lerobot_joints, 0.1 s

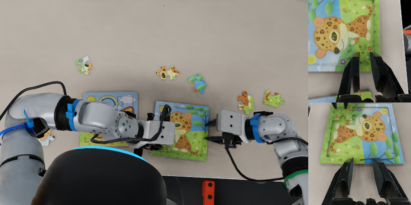R joints -30 -74 44 10 35 -15 67, 220 -164 15, -2 75 -67, 100 3 0, 31. L joints -65 37 -65 -30 -73 64 6, 172 -46 25, 1 -57 -82, -100 -4 1, 16. Camera 64 -44 672, 31 4 -95, 14 -99 0
{"right_j1.pos": -29.6, "right_j2.pos": -74.1, "right_j3.pos": 44.1, "right_j4.pos": 10.5, "right_j5.pos": 35.3, "right_j6.pos": -15.1, "right_j7.pos": 67.4, "right_grip.pos": 38, "left_j1.pos": -65.2, "left_j2.pos": 37.0, "left_j3.pos": -64.9, "left_j4.pos": -30.1, "left_j5.pos": -72.9, "left_j6.pos": 64.1, "left_j7.pos": 6.1, "left_grip.pos": 20}

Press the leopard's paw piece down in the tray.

{"right_j1.pos": -29.1, "right_j2.pos": -74.1, "right_j3.pos": 44.9, "right_j4.pos": 10.0, "right_j5.pos": 34.8, "right_j6.pos": -13.5, "right_j7.pos": 67.1, "right_grip.pos": 37, "left_j1.pos": -65.0, "left_j2.pos": 36.0, "left_j3.pos": -65.8, "left_j4.pos": -28.7, "left_j5.pos": -71.8, "left_j6.pos": 63.7, "left_j7.pos": 6.2, "left_grip.pos": 19}
